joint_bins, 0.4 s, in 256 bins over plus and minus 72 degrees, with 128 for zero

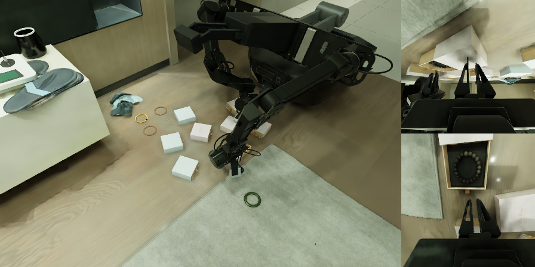R joints 57 155 -94 -65 -49 -3, 146 119 50, 32 15 -93, 4 -99 -15, 12. L joints -17 113 -97 13 -13 -68, 315 148 53, -24 -45 -86, 88 -47 0, 14. Camera 862 617 948, -45 -52 -73, -76 65 0

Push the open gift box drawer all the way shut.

123 124 107 154 132 129 31 128 129 127 127 128 128 34
